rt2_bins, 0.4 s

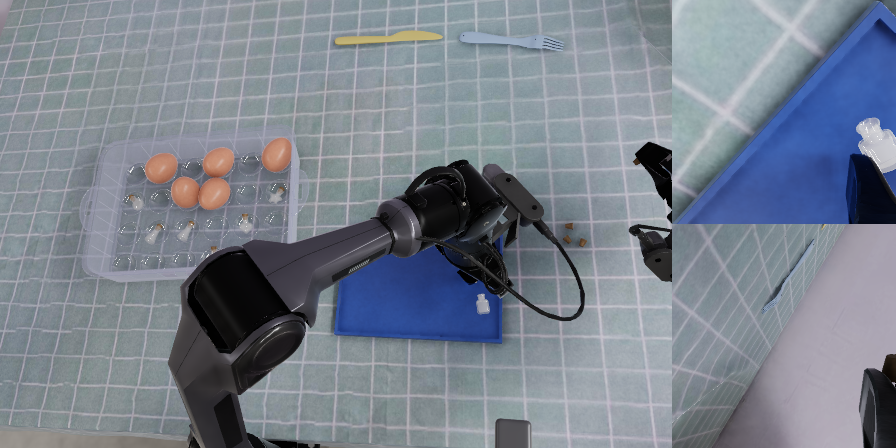R 345 -184 146, 82 46 -35, 8 50 86, 7. L 262 23 30, 4 1 -100, -79 -61 -4, 24. Camera -30 7 863, 38 21 -90, 6 -98 -21

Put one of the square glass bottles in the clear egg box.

0 128 128 128 128 128 128 250 126 129 128 121 124 188 194
